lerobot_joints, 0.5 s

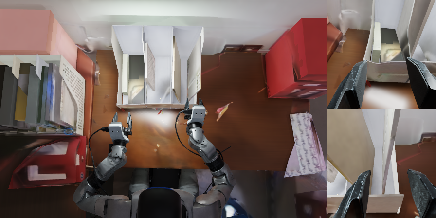R joints -28 -29 21 -17 53 31 -42, 393 -121 137, 95 2 -30, 0 -100 -7, 44. L joints -8 52 -14 -41 -65 22 47, 327 161 153, 97 -2 -25, 0 -99 11, 45. Camera 159 -3 1176, 19 0 -98, 1 -100 0
{"right_j1.pos": -28.5, "right_j2.pos": -28.7, "right_j3.pos": 21.2, "right_j4.pos": -16.9, "right_j5.pos": 53.2, "right_j6.pos": 31.2, "right_j7.pos": -42.5, "right_grip.pos": 54, "left_j1.pos": -7.7, "left_j2.pos": 52.0, "left_j3.pos": -14.2, "left_j4.pos": -40.8, "left_j5.pos": -64.6, "left_j6.pos": 22.0, "left_j7.pos": 46.6, "left_grip.pos": 55}

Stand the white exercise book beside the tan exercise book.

{"right_j1.pos": -25.6, "right_j2.pos": -29.8, "right_j3.pos": 19.8, "right_j4.pos": -24.6, "right_j5.pos": 54.4, "right_j6.pos": 31.6, "right_j7.pos": -45.7, "right_grip.pos": 55, "left_j1.pos": -7.7, "left_j2.pos": 52.0, "left_j3.pos": -14.2, "left_j4.pos": -40.8, "left_j5.pos": -64.6, "left_j6.pos": 22.0, "left_j7.pos": 46.6, "left_grip.pos": 55}
